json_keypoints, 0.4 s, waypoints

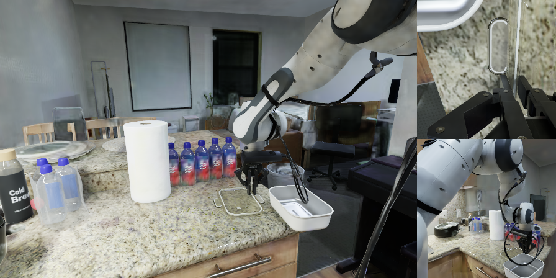R 639 -71 17, -2 1 -100, 31 95 0, 15. Camera 11 424 414, 87 -44 -23, -45 -89 -2
{"arm": {"points": [641.5, -72.2, 136.8, 633.1, -88.3, 16.8, 644.2, -54.6, 16.8]}}

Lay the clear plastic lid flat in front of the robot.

{"arm": {"points": [644.7, -74.7, 135.7, 640.8, -84.1, 15.7, 647.1, -64.9, 15.7]}}
